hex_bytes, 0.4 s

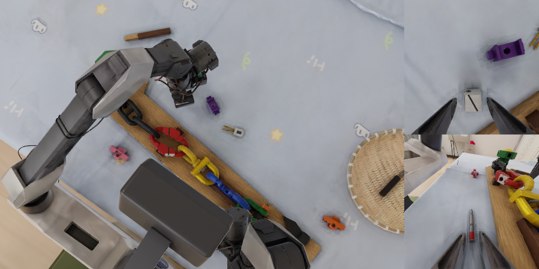R -13 1176 7, -53 70 48, 56 -13 82, 22. L -57 1159 331, 0 100 0, 26 0 -96, 49. Camera 1190, 0 98 18, 100 0 0

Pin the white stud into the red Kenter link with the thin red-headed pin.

7FF7FC800800800800C487FB7FC861800800800794
